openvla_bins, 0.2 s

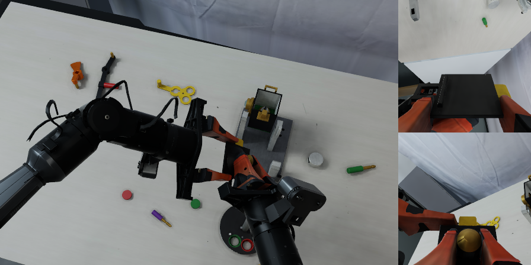R 81 52 644, -22 -78 59, 73 28 63, 20. L 45 43 647, 83 25 50, 14 -96 25, 58. Camera 895, 0 -42 -91

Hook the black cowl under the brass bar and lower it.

128 128 128 128 128 128 0 128 128 128 128 128 128 43
